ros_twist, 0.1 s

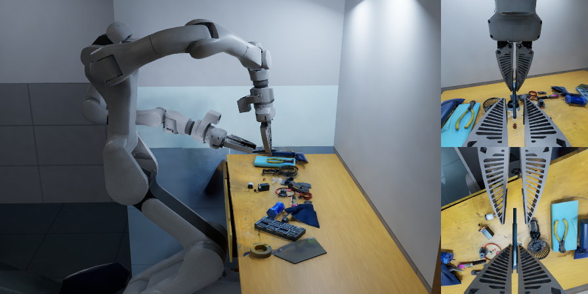R 522 96 136, 15 -3 -99, 23 97 0, 8. L 454 112 128, 95 -22 -22, -23 -97 0, 35. Camera 539 -1766 817, -10 93 -34, 99 11 0

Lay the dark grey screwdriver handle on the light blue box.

right_twist: {linear: {x: 0.005, y: 0.002, z: 0.002}, angular: {x: 0.00, y: 0.00, z: 0.00}}
right_gripper: {position: 0.000}
left_twist: {linear: {x: 0.019, y: -0.008, z: -0.004}, angular: {x: 0.00, y: 0.00, z: 0.00}}
left_gripper: {position: 0.035}
